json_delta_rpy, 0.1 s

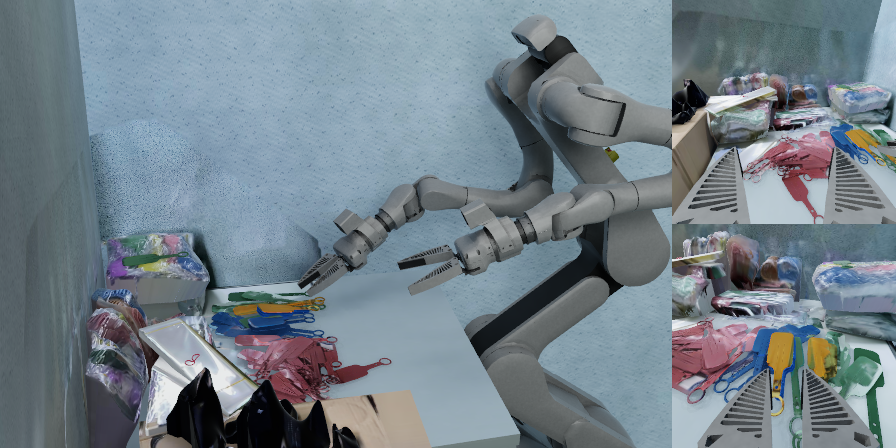R 520 -67 81, 79 32 -52, 39 -92 1, 41. L 337 257 242, 93 -1 -37, -2 -100 -2, 119. Camera 641 1722 900, -10 -93 -34, -99 11 0

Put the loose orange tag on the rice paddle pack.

{"right": {"position": {"x": -7.6, "y": 0.7, "z": -4.5}, "rotation": {"roll": -0.1, "pitch": 0.0, "yaw": 0.5}, "grip": 0.36}}
